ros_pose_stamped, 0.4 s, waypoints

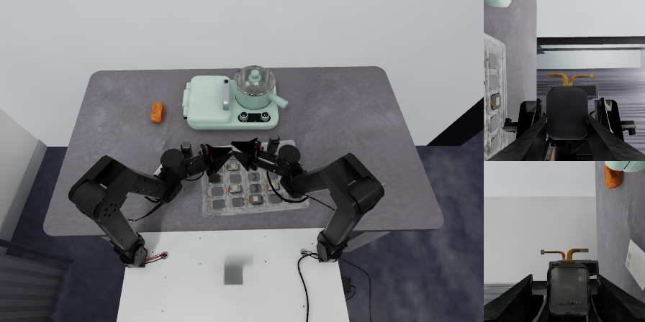R 304 -11 175, 43 90 0, -1 1 -100, 54. L 291 9 172, 41 -91 -1, 1 -1 100, 34. Camera -145 -11 916, 48 -3 -88, -3 -100 2
right_pose: {position: {x: 0.3035, y: -0.0111, z: 0.1749}, orientation: {x: -0.687, y: 0.160, z: -0.153, w: 0.692}}
right_gripper: {position: 0.0543}
left_pose: {position: {x: 0.2907, y: 0.0087, z: 0.1718}, orientation: {x: 0.695, y: 0.150, z: 0.147, w: 0.688}}
left_gripper: {position: 0.0337}

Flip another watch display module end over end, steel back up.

right_pose: {position: {x: 0.3052, y: -0.0120, z: 0.1724}, orientation: {x: -0.686, y: 0.164, z: -0.158, w: 0.690}}
right_gripper: {position: 0.0551}
left_pose: {position: {x: 0.2907, y: 0.0087, z: 0.1719}, orientation: {x: 0.695, y: 0.149, z: 0.148, w: 0.688}}
left_gripper: {position: 0.0278}
